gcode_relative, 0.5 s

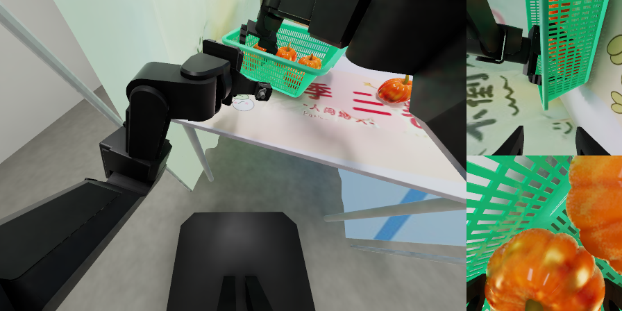R 787 -46 38, 15 28 -95, -1 -96 -29, 88. L 557 23 126, 92 -35 -19, -15 15 -98, 39. Base. Camera 218 28 288, 50 0 -87, -1 -100 0

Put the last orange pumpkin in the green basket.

T1 G91 G1 X-1.7 Y-3.3 Z63.9 A-0.4 B-0.3 C-0.1 S99.6
T2 G91 G1 X0.0 Y0.0 Z0.0 A0.0 B0.0 C0.0 S40.5
